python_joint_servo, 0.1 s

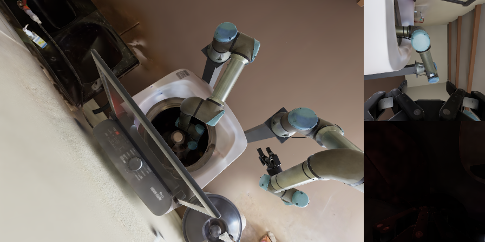R joints 113 13 67 -130 -110 -205, 350 -109 26, -42 -55 -73, 82 -57 -4, 0. L joints 115 -58 126 -65 -142 -80, 213 319 666, -21 -98 5, -11 7 99, 88. Camera 607 87 1806, -11 -14 -98, -79 61 0
right.servo_j([1.968, 0.220, 1.167, -2.268, -1.914, -3.578])
right.gripper.move(0.000)
left.servo_j([2.010, -1.011, 2.204, -1.140, -2.486, -1.389])
left.gripper.move(0.088)

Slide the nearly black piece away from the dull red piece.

right.servo_j([1.968, 0.213, 1.178, -2.284, -1.893, -3.552])
